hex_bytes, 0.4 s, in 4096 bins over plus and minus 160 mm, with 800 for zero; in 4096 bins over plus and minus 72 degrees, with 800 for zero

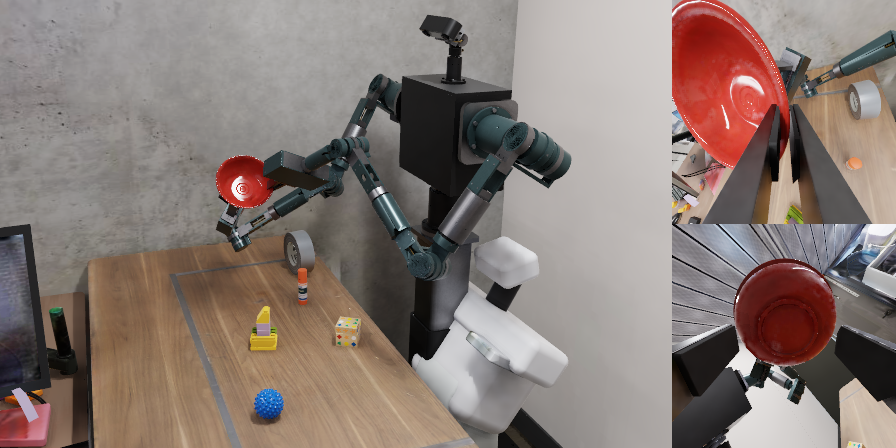R -262 585 1847, 25 -62 -75, -40 64 -66, 80. L -168 545 1796, -62 50 61, 79 40 47, 6. Camera 914, 0 34 94, 100 0 0

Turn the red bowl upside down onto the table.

79C80A9588428567F8140800800800800800800FFF
